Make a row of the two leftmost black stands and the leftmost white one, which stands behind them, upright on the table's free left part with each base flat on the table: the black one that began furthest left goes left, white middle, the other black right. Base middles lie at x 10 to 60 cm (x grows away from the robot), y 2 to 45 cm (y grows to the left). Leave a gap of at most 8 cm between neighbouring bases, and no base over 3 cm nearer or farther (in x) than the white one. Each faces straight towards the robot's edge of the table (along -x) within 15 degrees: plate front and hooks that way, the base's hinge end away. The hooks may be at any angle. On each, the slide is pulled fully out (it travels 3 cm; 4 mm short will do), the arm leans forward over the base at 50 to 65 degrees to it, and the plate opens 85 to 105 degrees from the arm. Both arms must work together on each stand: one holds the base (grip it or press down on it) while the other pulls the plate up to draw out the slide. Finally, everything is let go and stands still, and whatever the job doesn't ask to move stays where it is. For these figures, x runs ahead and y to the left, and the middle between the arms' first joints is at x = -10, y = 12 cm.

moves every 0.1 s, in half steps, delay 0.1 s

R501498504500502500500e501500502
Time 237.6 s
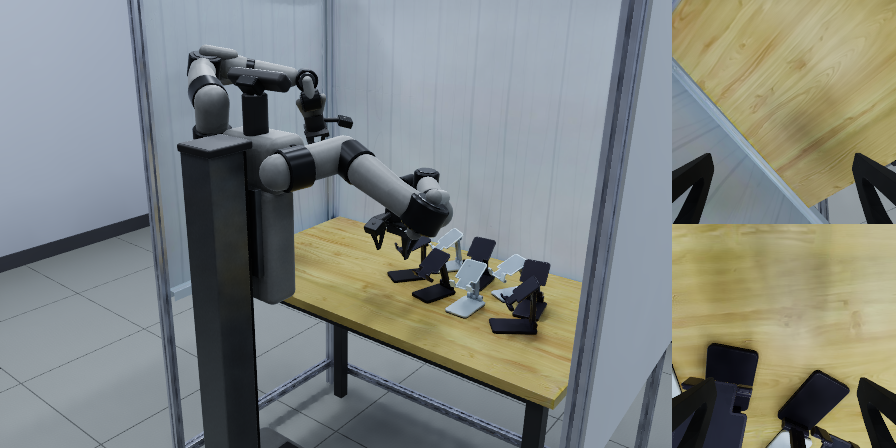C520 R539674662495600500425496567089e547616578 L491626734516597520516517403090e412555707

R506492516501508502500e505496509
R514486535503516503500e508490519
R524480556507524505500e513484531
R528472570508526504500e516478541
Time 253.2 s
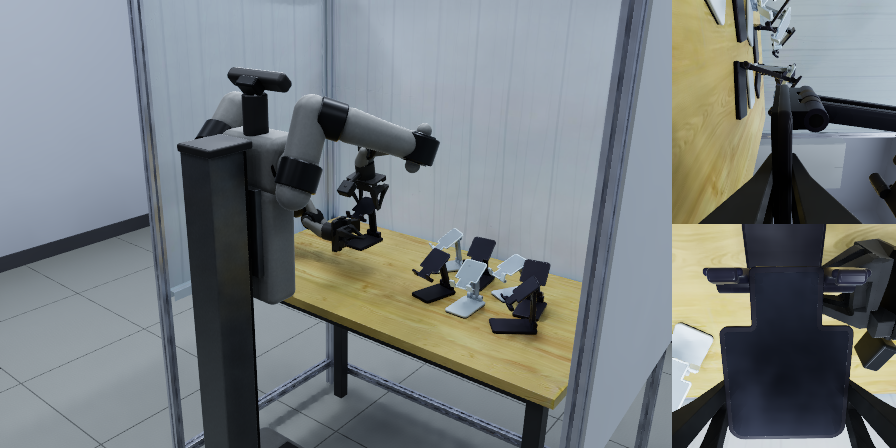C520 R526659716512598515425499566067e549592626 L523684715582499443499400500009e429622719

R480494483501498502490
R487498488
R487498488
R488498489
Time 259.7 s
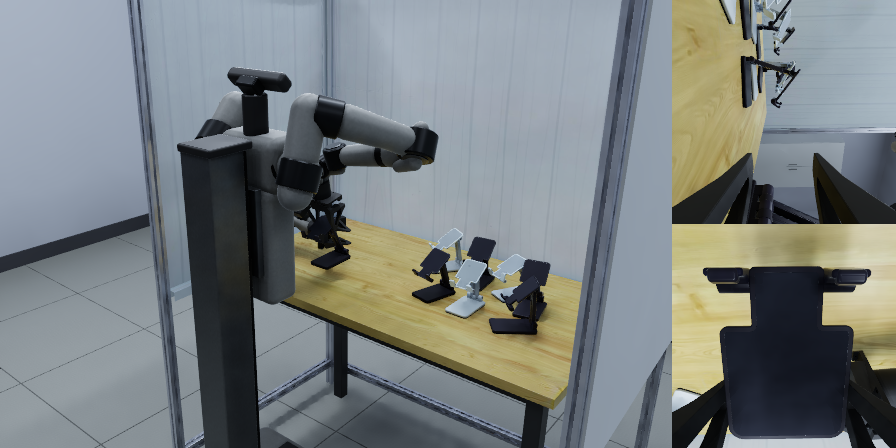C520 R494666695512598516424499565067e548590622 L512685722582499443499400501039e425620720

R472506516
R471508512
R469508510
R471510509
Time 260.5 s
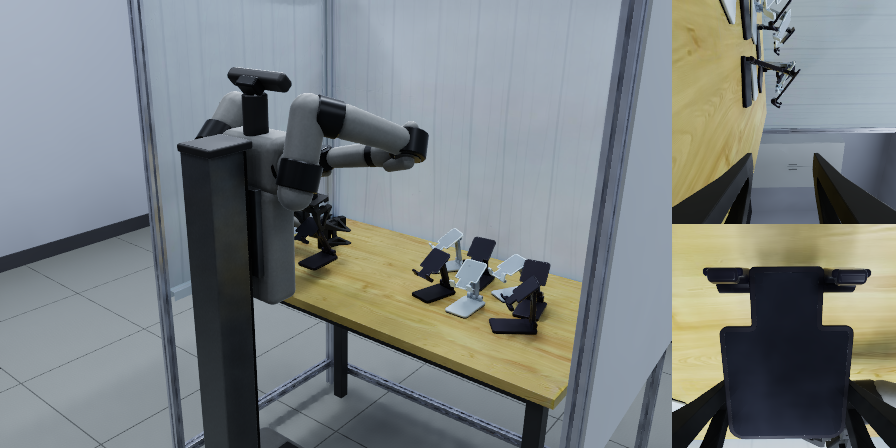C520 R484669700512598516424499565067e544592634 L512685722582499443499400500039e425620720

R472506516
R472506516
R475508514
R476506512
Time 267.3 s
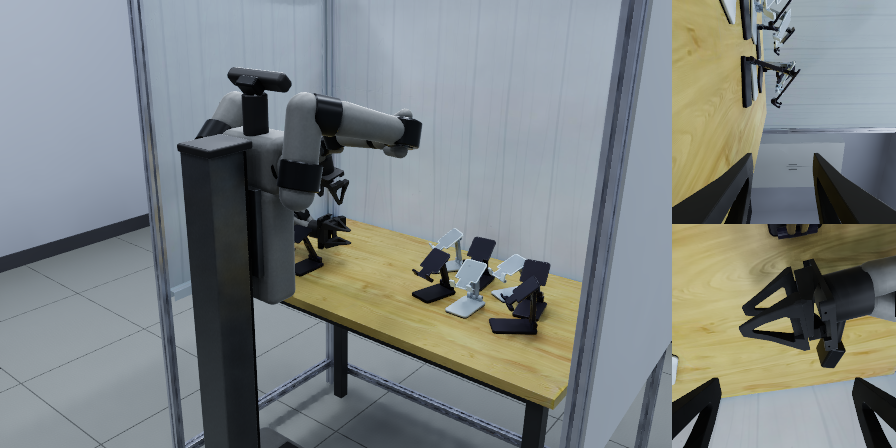C520 R505656727518596523437493577083e542587638 L512685722582499443499400500039e425620720

R716524495501534492500e525522455
R748528465498532491500e527526448
R713520467498532491500e520518459
R707534422492534491500e518514453
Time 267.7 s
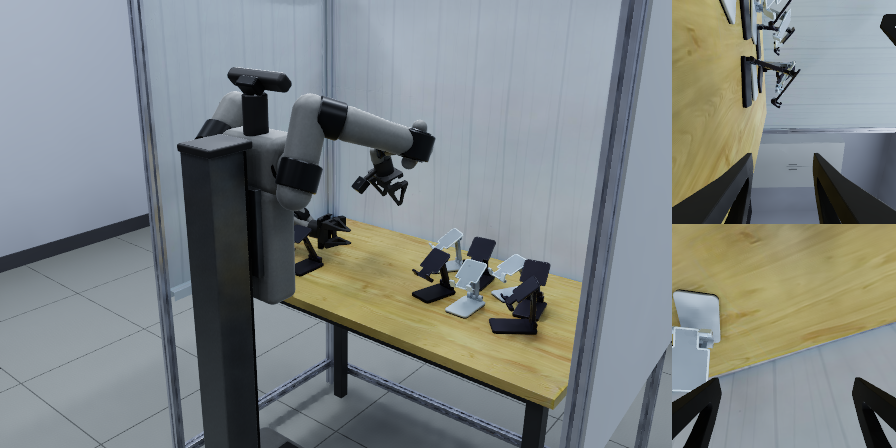C520 R544658729526594522452493588083e547591630 L512685722582499443499400500039e425620720

R648532427492520496500e513518466
R640520434495522494500e512512471
R584514450496514495500e506504479
R512508490
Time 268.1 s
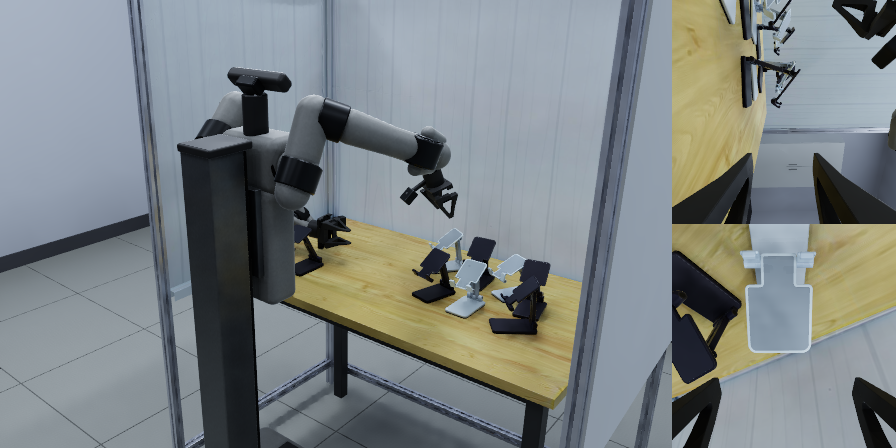C520 R584663712535593509474501597083e550593622 L512685722582499443499400500039e425620720

R485500513
R492498509
R494500508
R494500505
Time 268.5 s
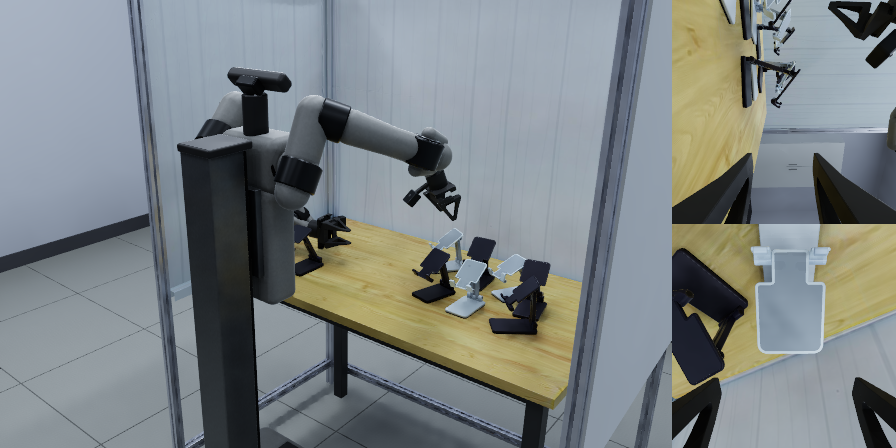C520 R584664711535593509474501596083e551593621 L512685722582499443499400500039e425620720

R495500504
hold
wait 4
R503510503
R507522502
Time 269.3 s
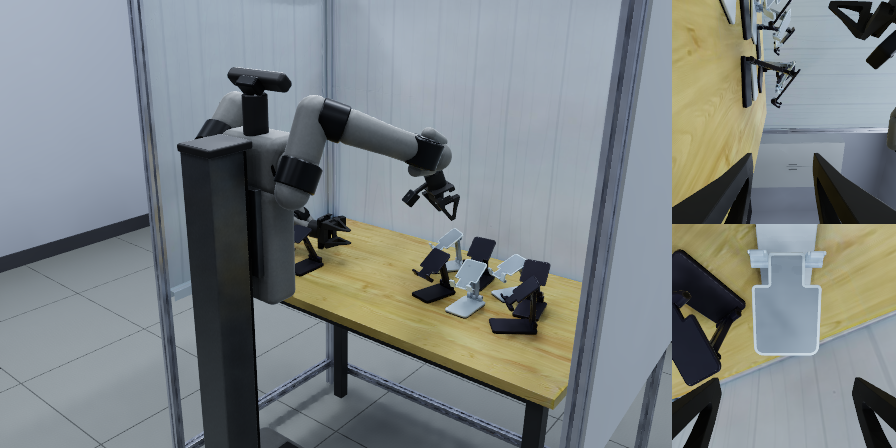C520 R583664712535593510472500596083e551593621 L512685722582499443499400500039e425620720

R505524503
R513526497
R513526500
R513530500
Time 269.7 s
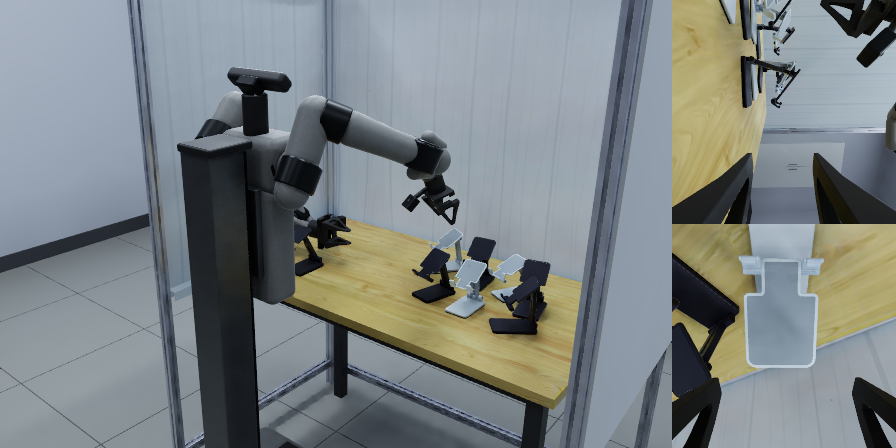C520 R584668713535593510471500596083e550596623 L512685722582499443499400500039e425620720

R511532501
R513528500
R511524501
R510522499
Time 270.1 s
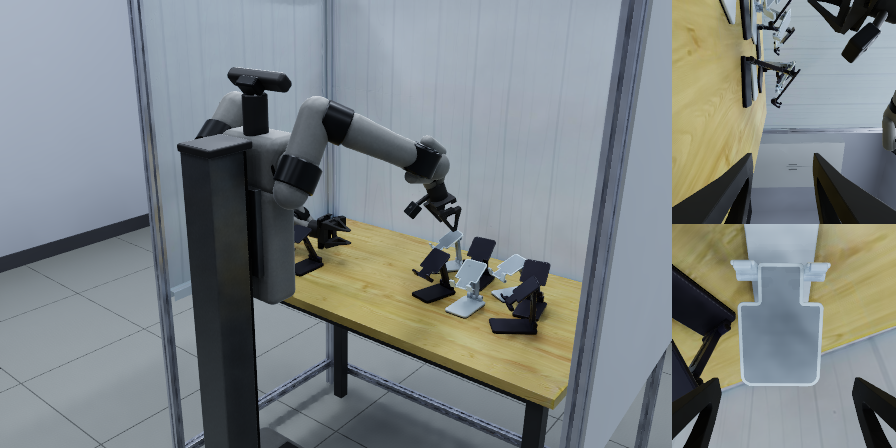C520 R585673714535593510471500596083e550598625 L512685722582499443499400500039e425620720

R510522499
R510520499
R510516499
R508514501
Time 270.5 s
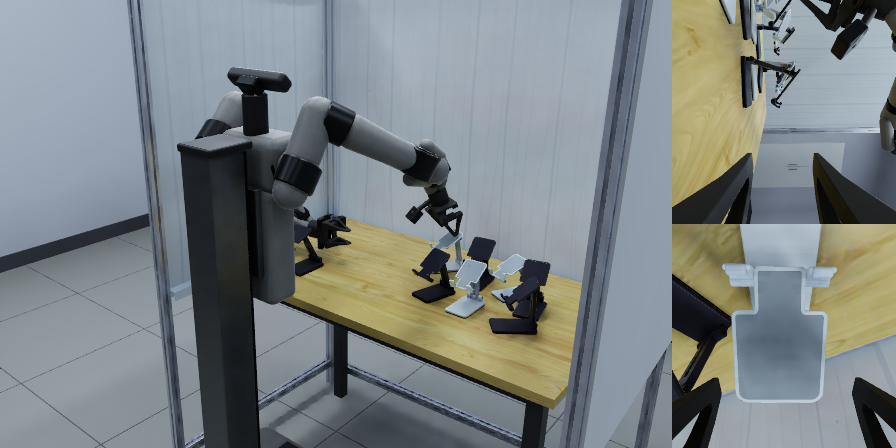C520 R587677714535593510471500596083e549601626 L512685722582499443499400500039e425620720

R509514498
R509514498
R509514498
R509512498
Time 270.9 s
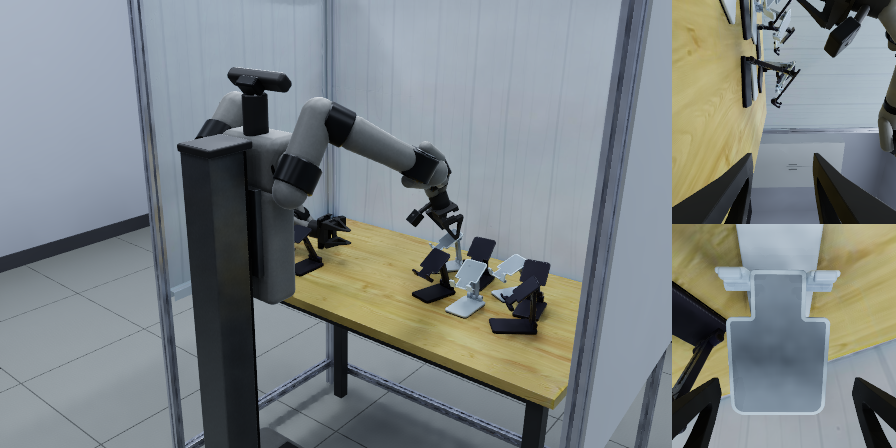C520 R588680715535593510471500596083e549602628 L512685722582499443499400500039e425620720

R506510498
R507510496
R509508498
R509508498
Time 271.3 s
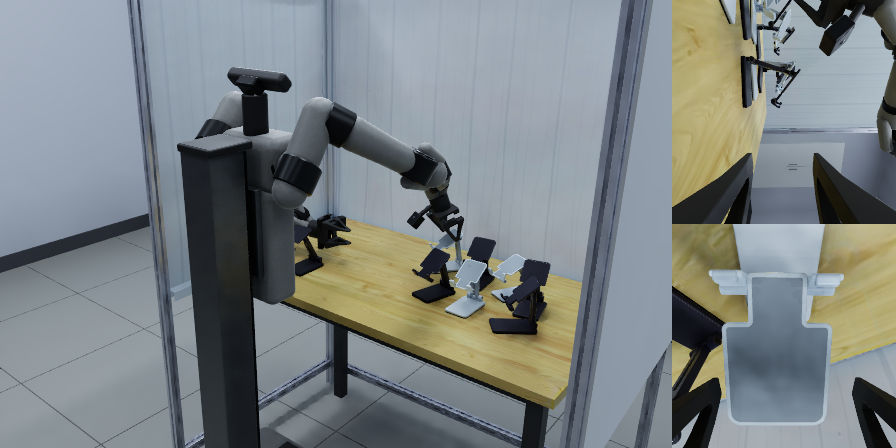C520 R588681715534593510471500596083e549603628 L512685722582499443499400500039e425620720

R507508499
R506510498
R507512496
R509512495
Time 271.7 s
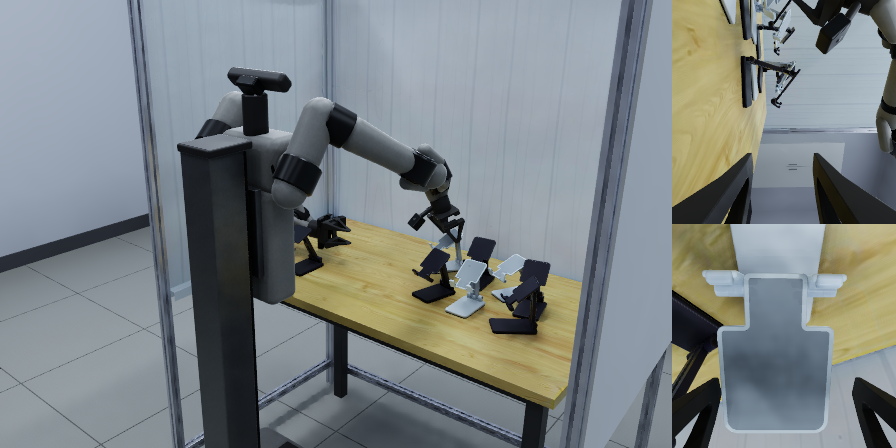C520 R589683715535593510471500596083e548604629 L512685722582499443499400500039e425620720

R509512498
R506508498
R503504497498502501468
R505500496498502501468
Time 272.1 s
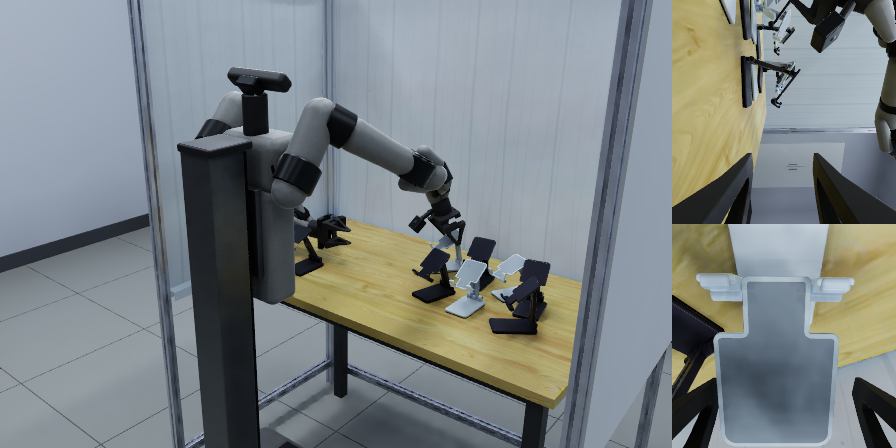C520 R589685715534593510471500596077e548605630 L512685722582499443499400500039e425620720

R505500496499502498481
R505500496499502498488
R505500496499502498488
R506500498500502500488
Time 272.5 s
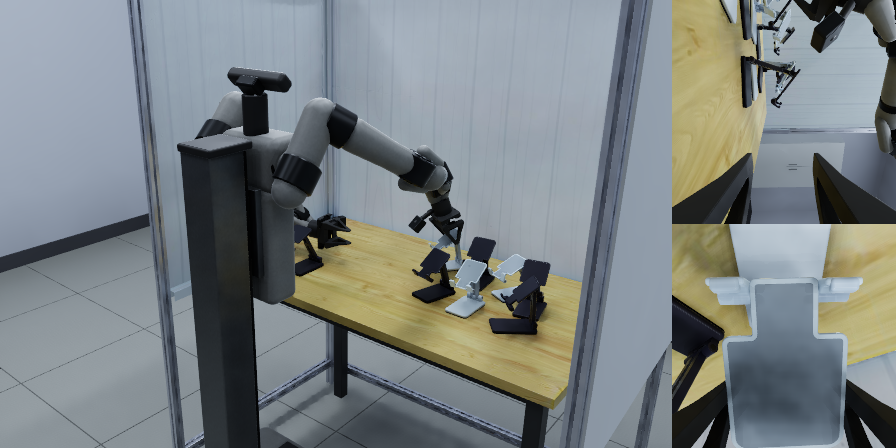C520 R589685715534593510471500596064e548605630 L512685722582499443499400500039e425620720

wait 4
R503488497 L510498494
R503478497 L521496488
R497476500 L523496483
R494472500500498500490 L523494481
R484468503500494500490 L518496484
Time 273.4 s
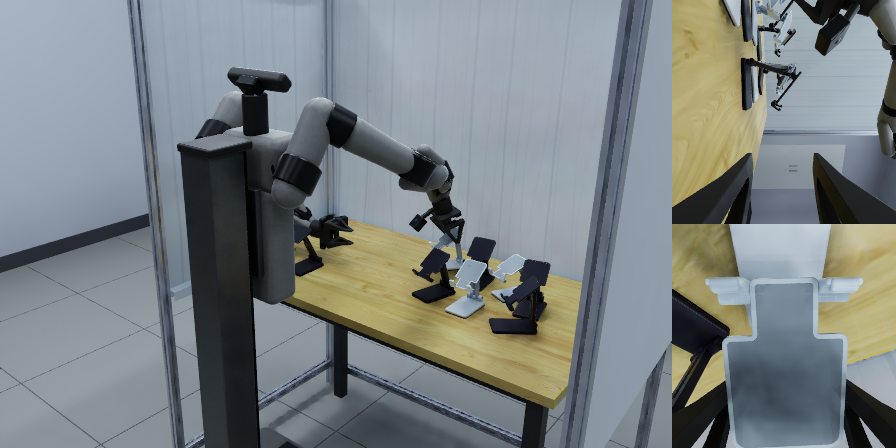C520 R590684714534594509472501596064e548604630 L514685721582499443500400500039e425620720

R479468502500494500490 L515498487
R482468500500494500490 L515498487
R484468500502494499490 L517496486
R480476498502494499490 L512496490
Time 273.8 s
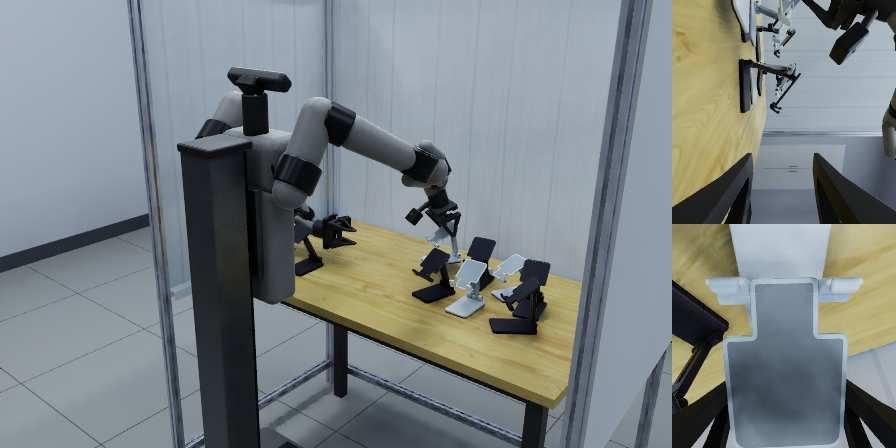C520 R586678715533594511468501595064e549601627 L517684720582499443500400500039e426620720

R472484498501492502490 L508498491
R469490497501492502490 L506500495
R470488499500492500490 L505500493
R469486500500492500490 L505500493
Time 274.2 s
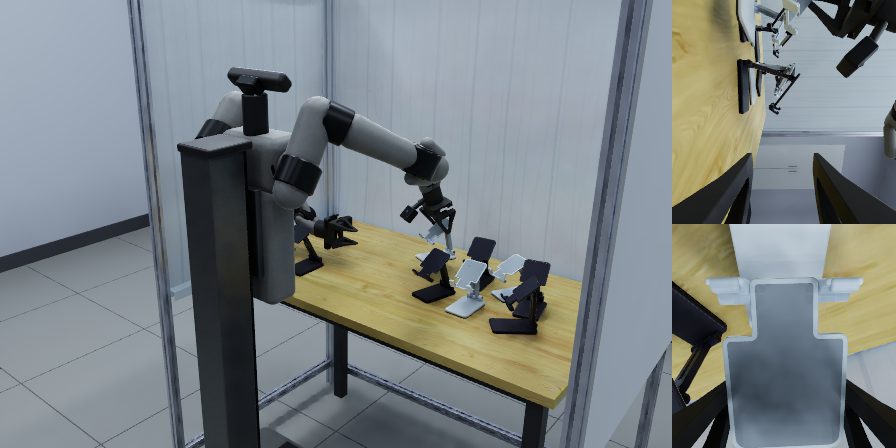C520 R582676714533594512464500593064e550599625 L517684719582499443499400501039e426620720

R469486500501490502490 L505500496
R470486499503492500490 L503500497
R476490497502494499490 L503500497
R473490499501492502490
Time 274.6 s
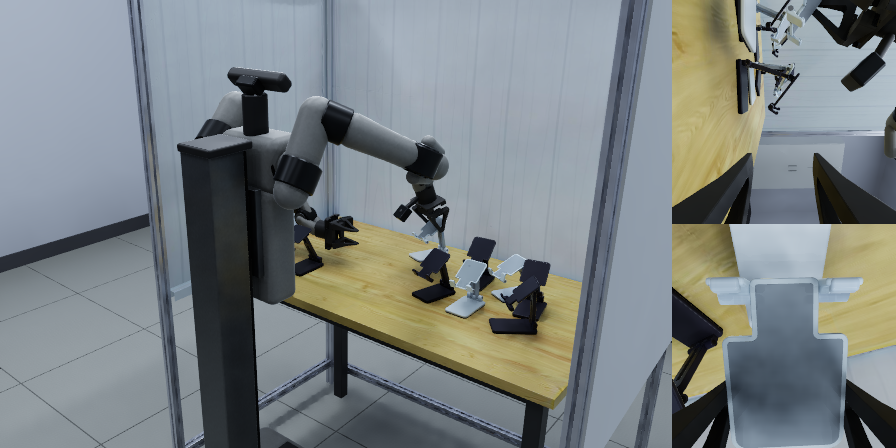C520 R576675714532594514459500591064e550598622 L518684719582499443499400501039e427620720

R470488502501492502490
R469486500501492502490
R465488498501490502490
R467488499501490502490
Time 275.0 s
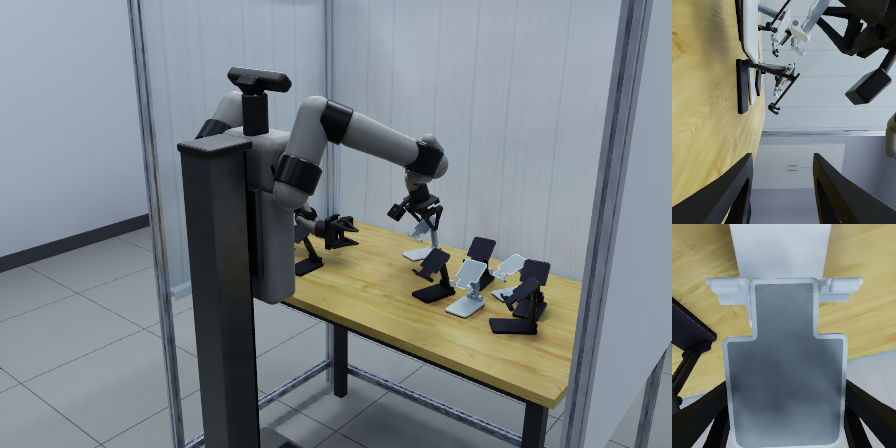C520 R570673714531594516454500589064e551597620 L518684719582499443499400501039e427620720

R469486497501492502490
R466486500501492502490
R472488500503492500490
R472490500503492500490
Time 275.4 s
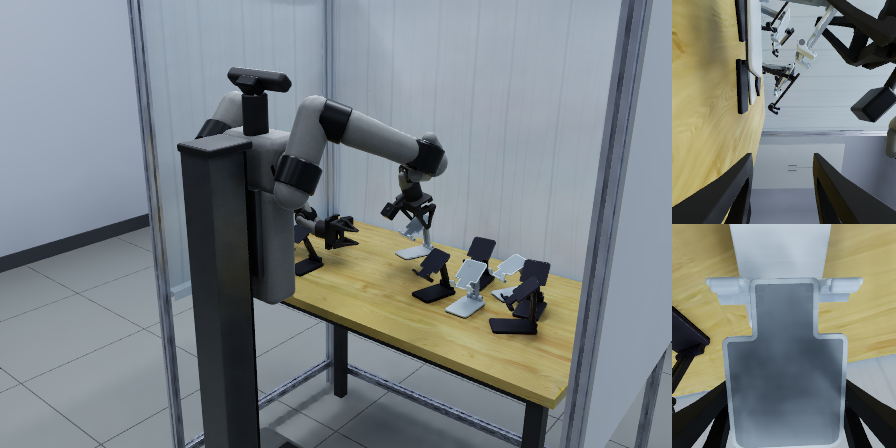C520 R564672713529594518449499586064e551595619 L518684719582499443499400501039e427620720

R472490498500492500490
R469488500501490502490
R467486502503490500490
R467488499503490500490
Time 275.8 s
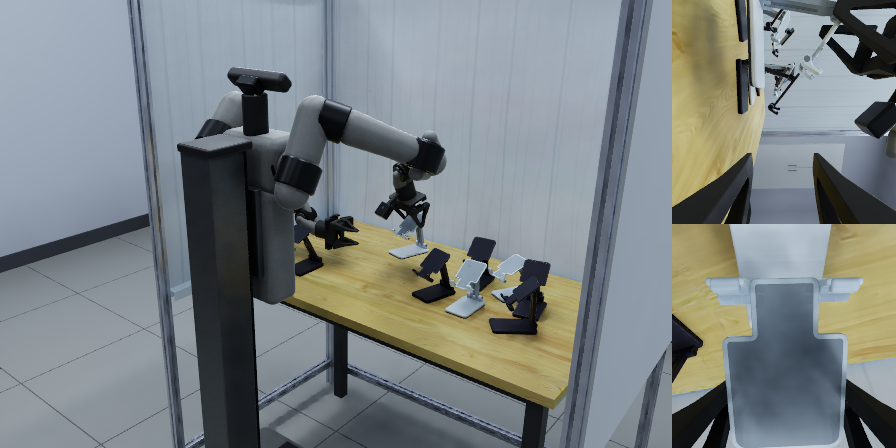C520 R559671713529594520445499583064e551594618 L518684719582499443499400501039e427620720

R465488498501490502490
R469486500501490502490
R473486499502492499490
R470490499500492500490
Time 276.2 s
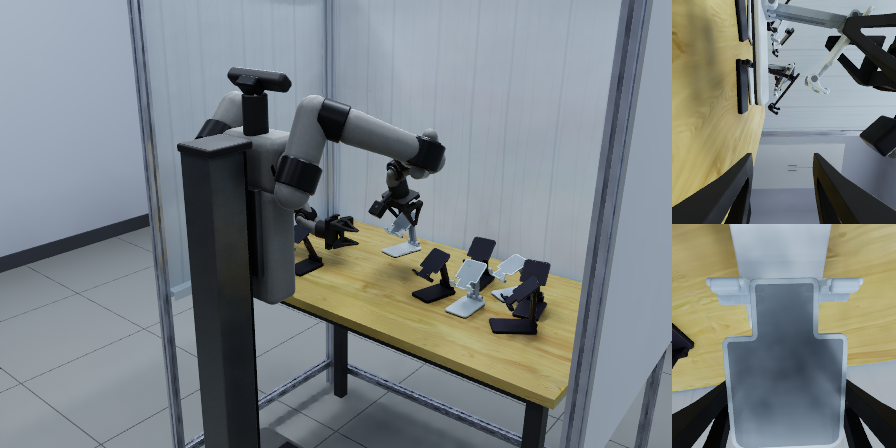C520 R554669713527594522440498580064e551593617 L518684719582499443499400501039e427620720

R466492497501492502490
R467488499501490502490
R465488498500490500490
R469488497502490499490
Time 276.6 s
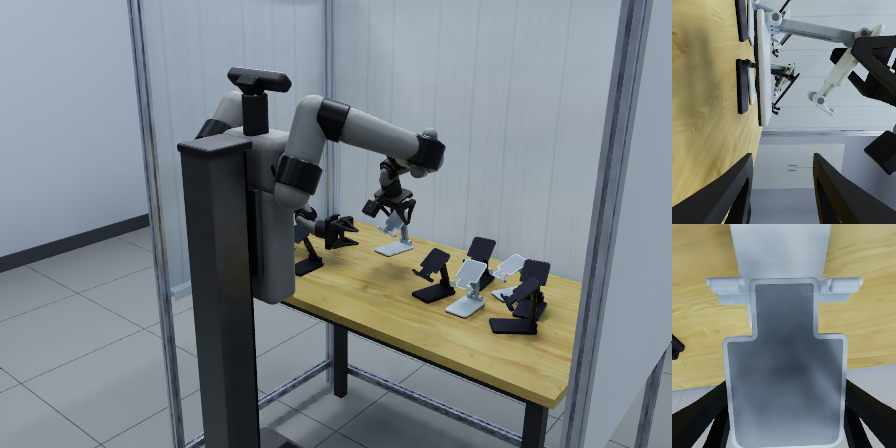C520 R548668712525594524436498577064e551592616 L518684719582499443499400501039e427620720

R466490497503490500490
R469490497500492500490
R479490500500492500490
R477488501502492499490
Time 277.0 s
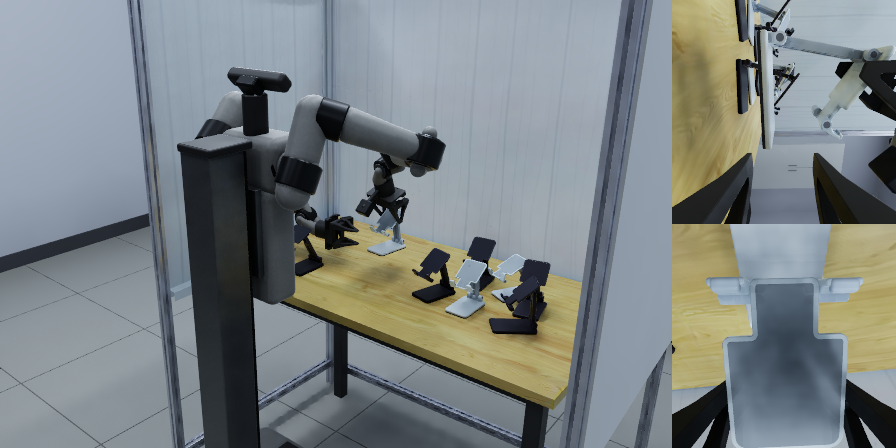C520 R543667712524594525432497573064e551591616 L518684719582499443499400501039e427620720

R474492501503492500490
R473492499500492500490
R482492497
R482492500500494500490
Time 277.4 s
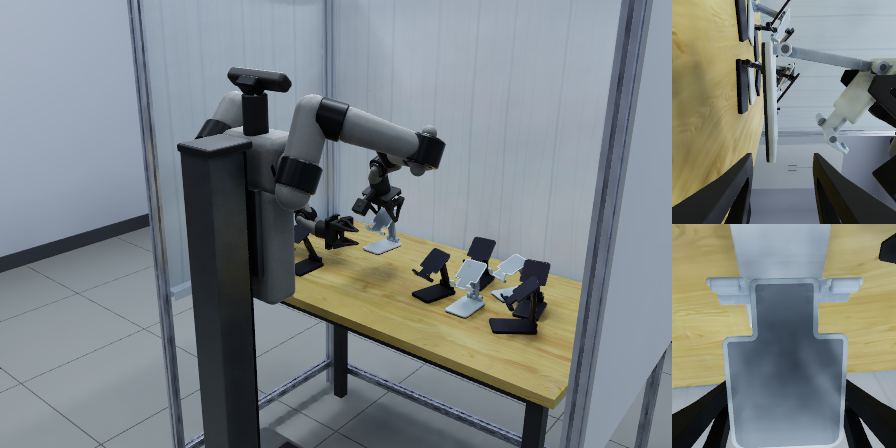C520 R539666712523594527430497571064e551591616 L518684719582499443499400501039e427620720

R480492498500494500490
R483494499501494502490
R480494498501494502490
R482494497
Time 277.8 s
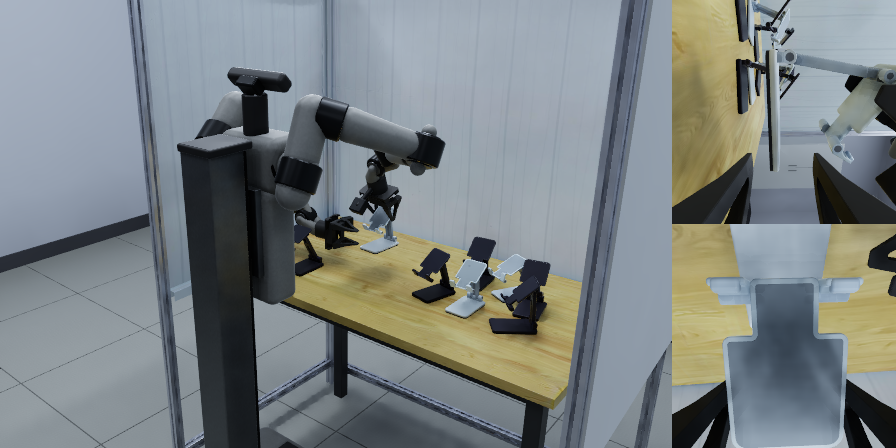C520 R537665712522594527428497569064e551591616 L518684719582499443499400501039e427620720

R482494497500494500490
R485494497
R486494499
R483494499500494500490
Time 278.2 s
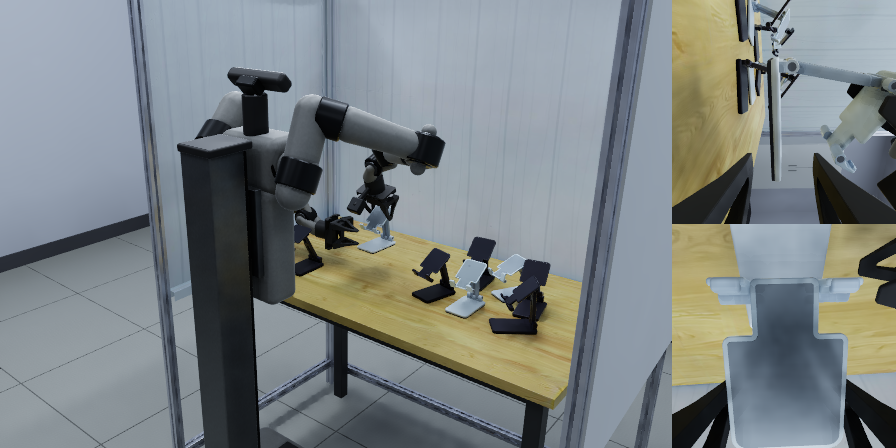C520 R535665712521594528427497568064e551590616 L518684719582499443499400501039e427620720

R483494499
R483492499
R483494499502494499490
R483494499
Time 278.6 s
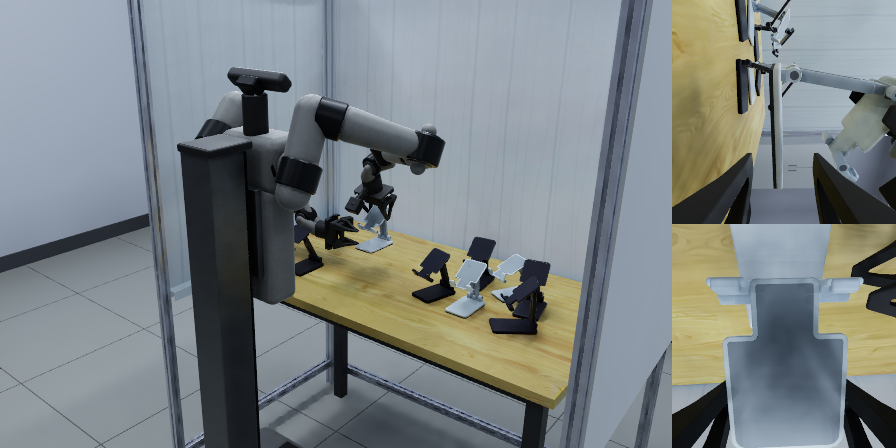C520 R533665711521594528425497566064e551590616 L518684719582499443499400501039e427620720

R489496499
R493494501
R496494501
R496496501
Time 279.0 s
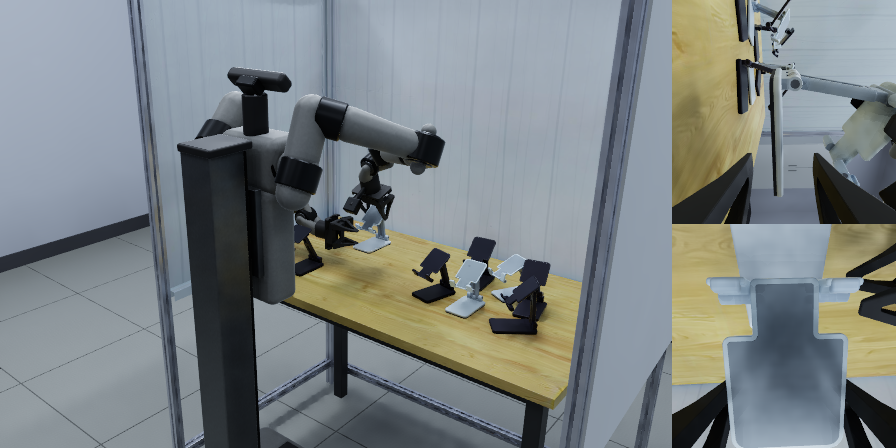C520 R532664711520594529424497565064e550590616 L518684719582499443499400501039e427620720

R496496501
R496496501
R496496501
R496498501
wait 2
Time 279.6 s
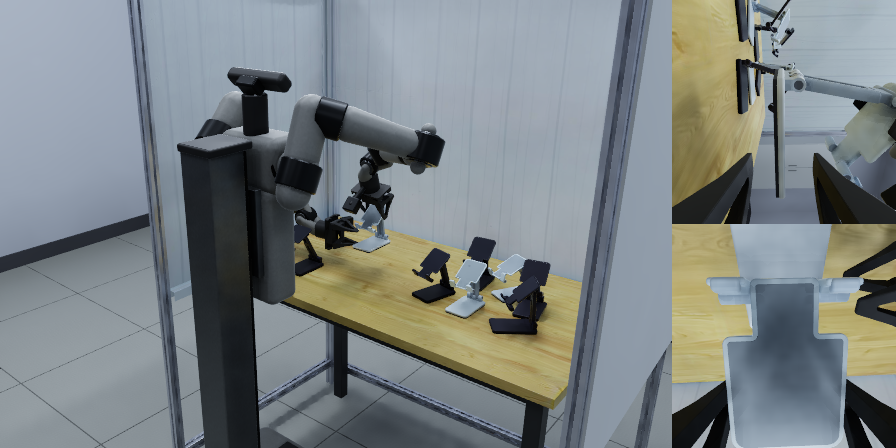C520 R531664711520593529424497565064e550590616 L518684719582499443499400501039e427620720

hold
L508502491
L517502483
L519500482
L523500481
L521502482
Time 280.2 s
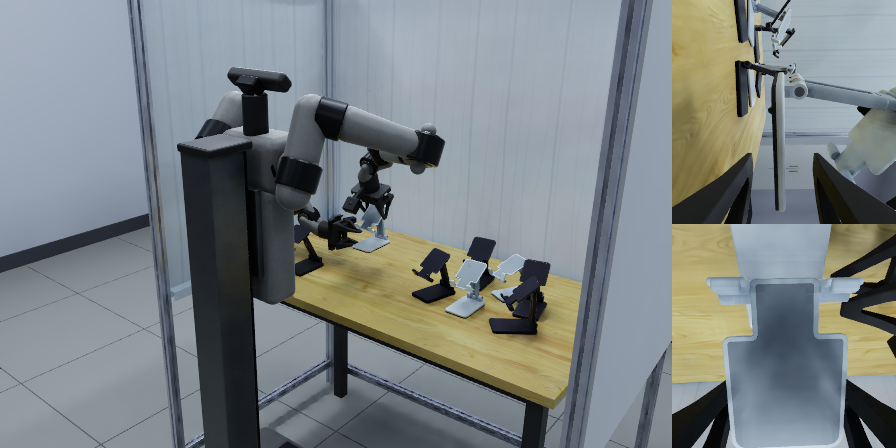C520 R531664711520593529424497565064e550590616 L521684717582499443499400500039e428621720

L523502478
L525502477
L522502479
L522500479
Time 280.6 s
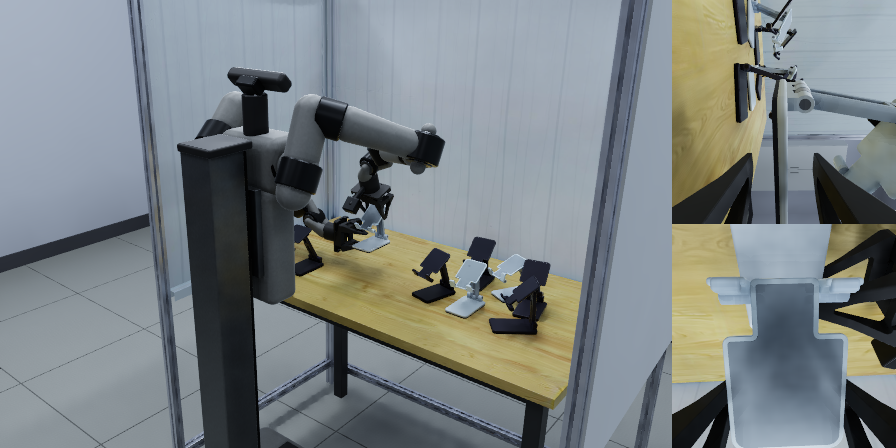C520 R531664711520593529424497565064e550590616 L526684713582500443499400500039e430622719

L523500481
L517502486
L506500492500500500462
L499502498500500500462
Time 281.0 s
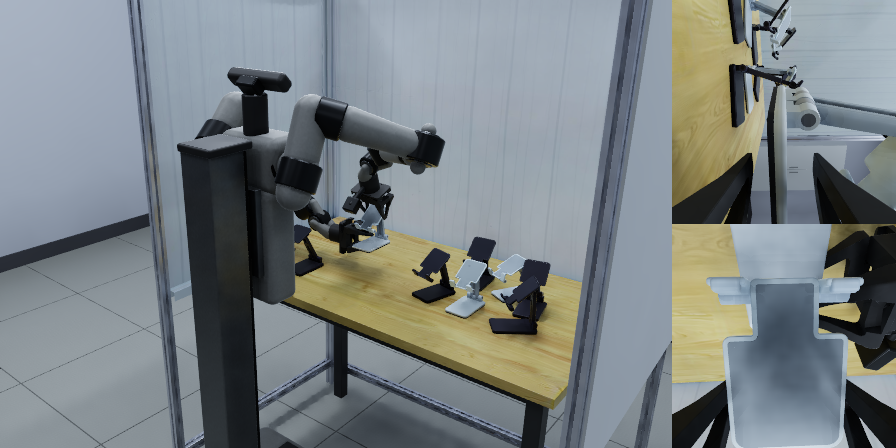C520 R531664711520593529424497565064e550590616 L529684710582499443499400500031e431623719

L497502500500500500477
L498498501499500498493
L498498501499500498493
L500498500499500498493
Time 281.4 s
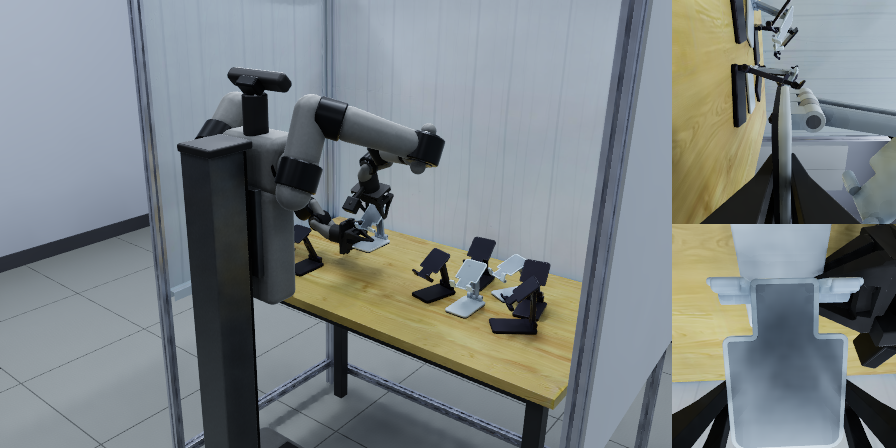C520 R531664711521593529424497565064e550590616 L529684710582500443500400500008e431623719

R496494493495500504490
R491486486494500505490
R491488489494500505490
R494486490497500505490
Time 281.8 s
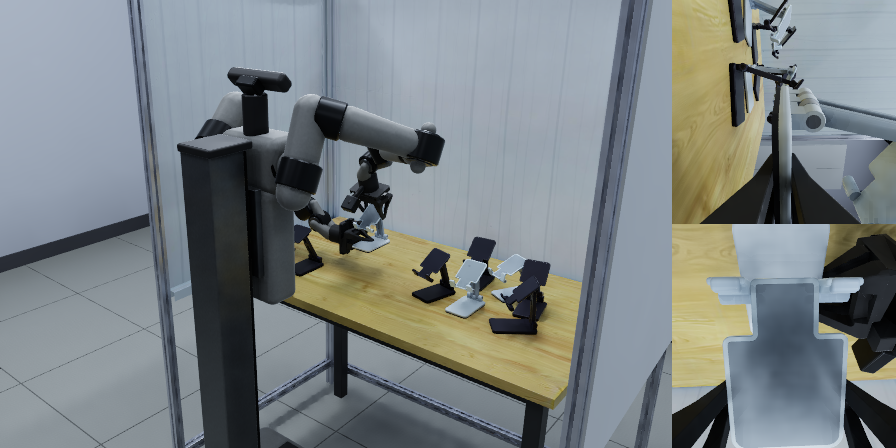C520 R530664710519594527424497565064e550589616 L529684710582499442499400500009e431623718

R491486489495500507490
R490484488494500505490
R491484489495500504490
R491484489495500504490
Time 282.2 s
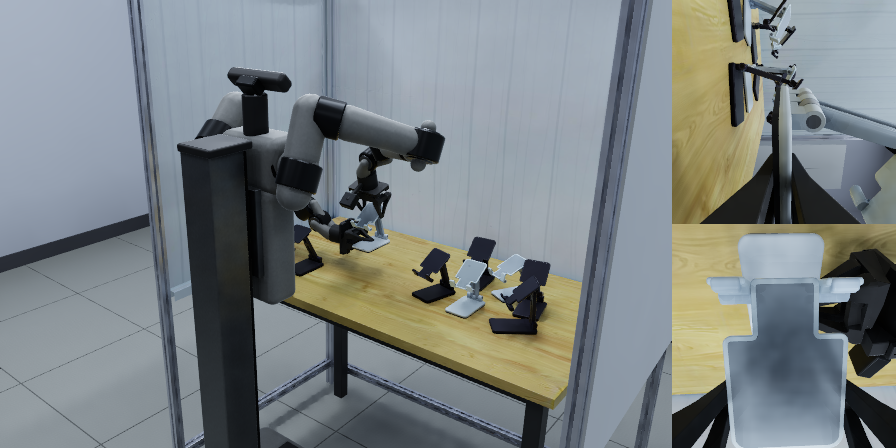C520 R528662708516596523424497565064e550588615 L529684710582499442499400500009e432623718

R495488494
R495490494
R494492492498500504490
R492492491
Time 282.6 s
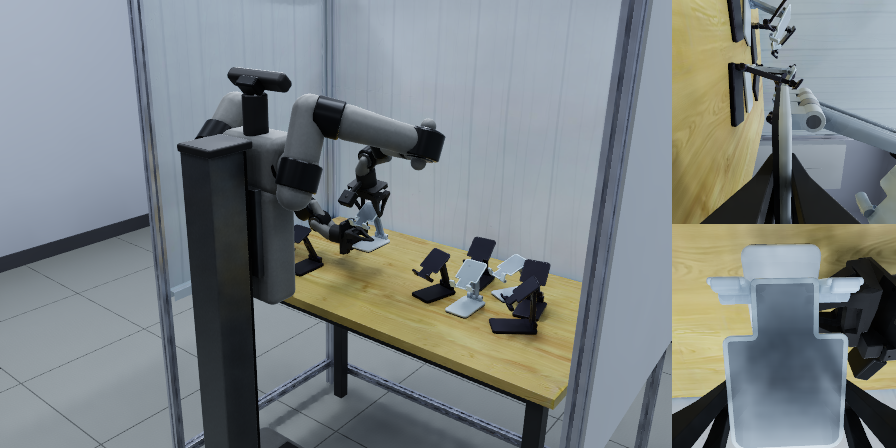C520 R527661706515597522424497565064e550587615 L529684710582499442499400500009e432623718

R492492491495500504490
R494490492
R494490492497500503490
R494492492497500503490
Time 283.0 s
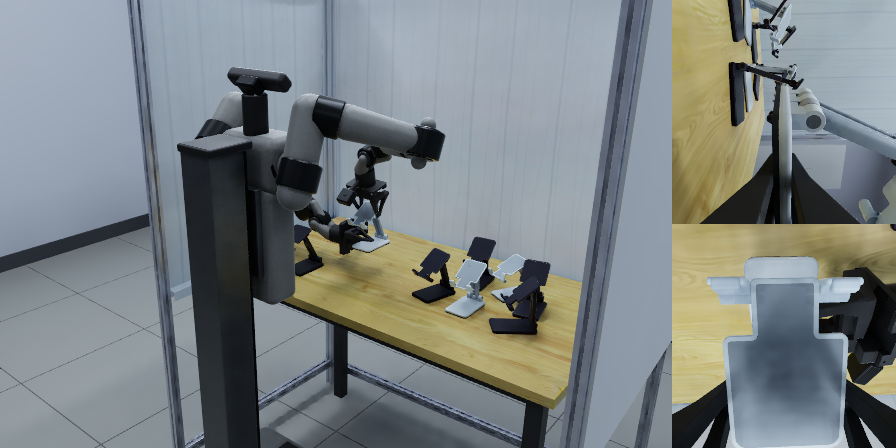C520 R526660705513597519424497565064e550586614 L529684710582499442499400500008e432623718

R495492491
R495492491498500504490
R494494490497500505490
R494494490
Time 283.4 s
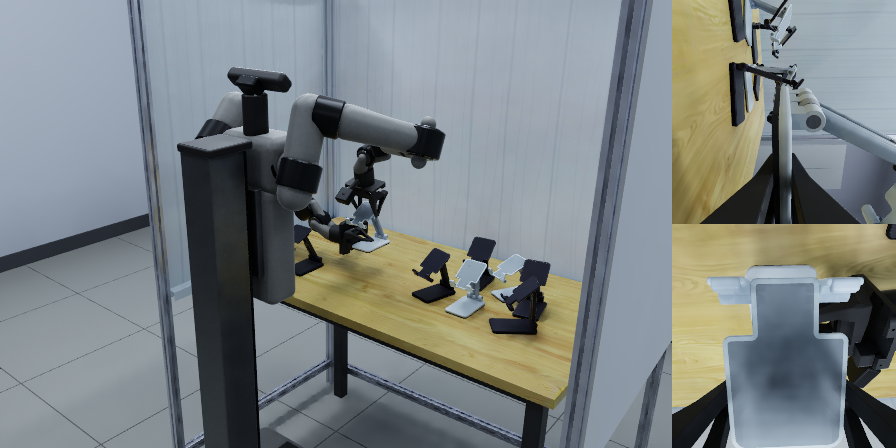C520 R525659704512598518424497565064e550586614 L529684710582499442499400500009e432623718

R494494490497500503490
R494494492
R496496495
R499496496
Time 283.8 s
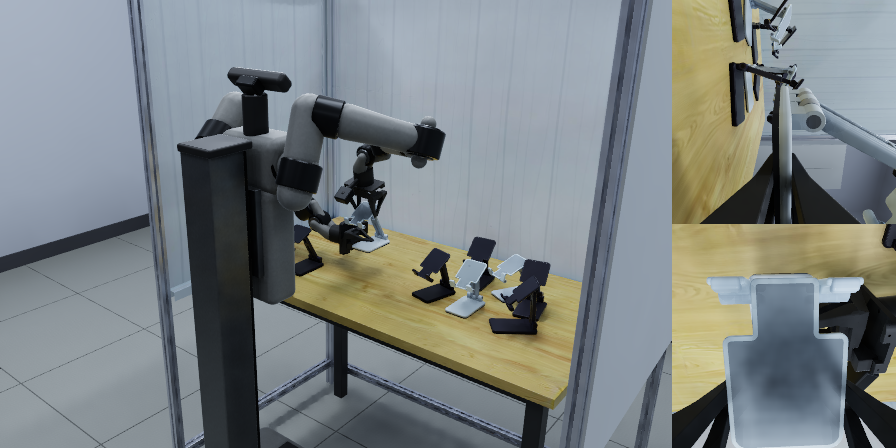C520 R524659703510598517424496565064e550586614 L529684710582499442499400500009e432623718

R497496497
R497494497
R497496497
R499496498
hold
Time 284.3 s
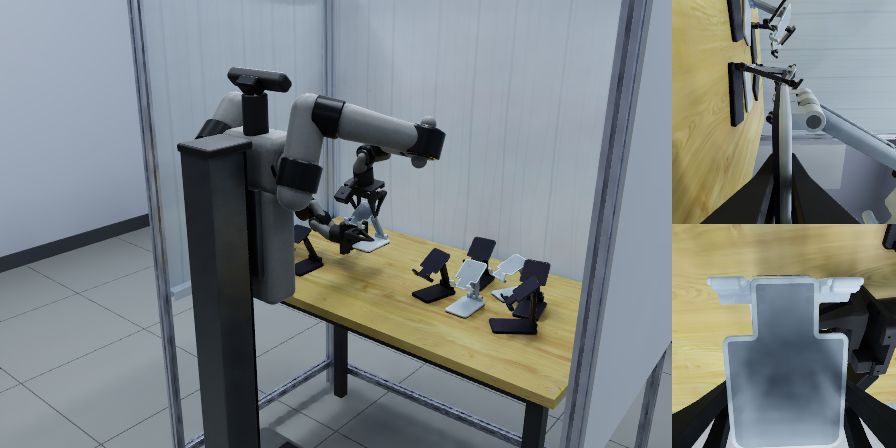C520 R524659702510598516425497566064e550585613 L529684710582499442499400501008e432623718

hold
L497502503
L497502503
L497502503
L497502503
L498502504
L497502505501500502531
L497502503501500502531
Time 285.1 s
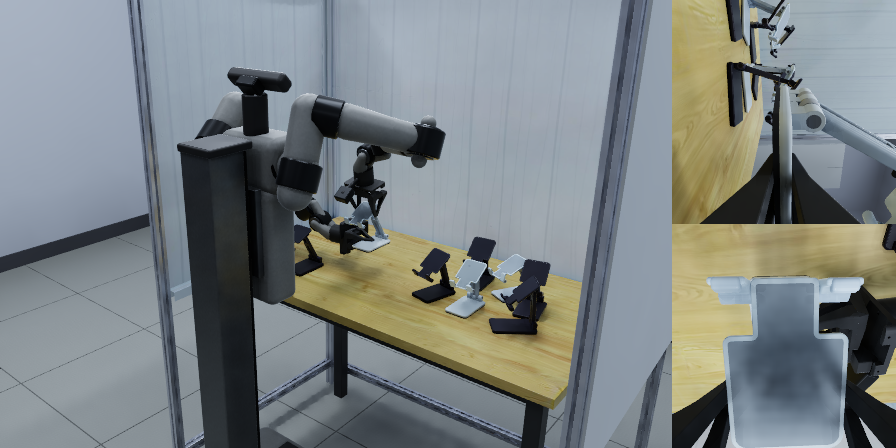C520 R523659702510598516425497566064e550585613 L529684709581498442499400501011e432623718

L498502501500500503525
R506504500 L502498493499502498506
R504504502 L504496492
R503504500 L505496493
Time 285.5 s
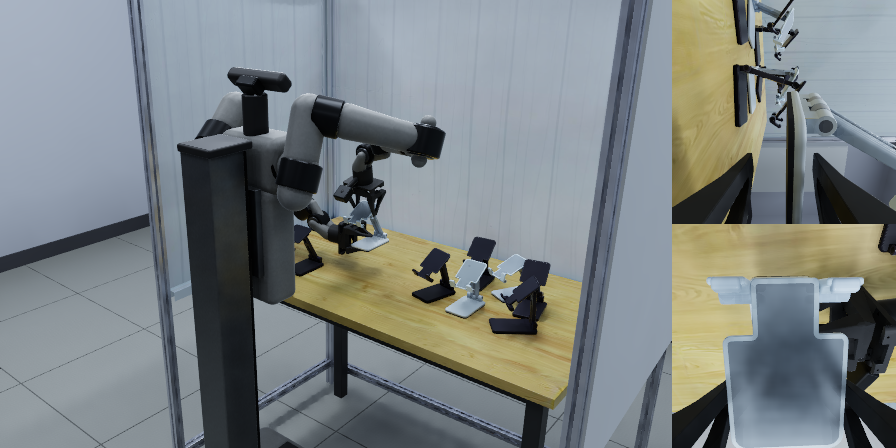C520 R523658702509598516424496565064e550585613 L529685711582500443500400500038e431623719

L503498495
L491500505
L480500514
L480500517
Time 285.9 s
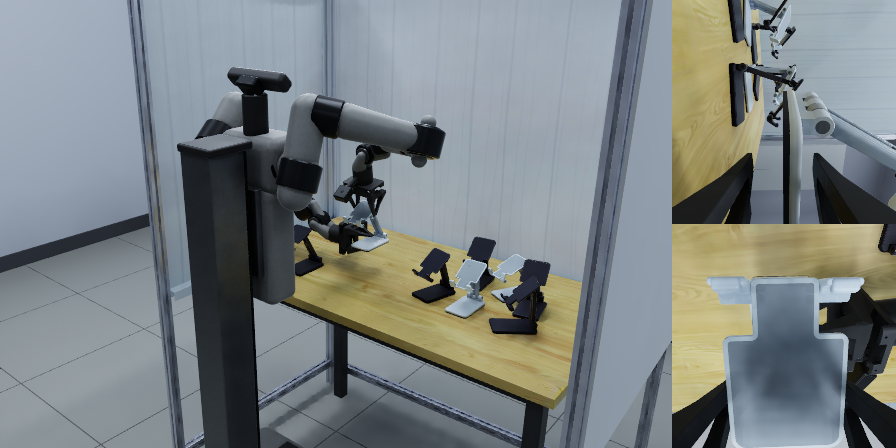C520 R523658702509598516424496565064e550585613 L529684710582499442499400500038e431623718

R496502495 L474504519
R492504491 L474500519
R491504489 L471500522
R488506486 L473500523
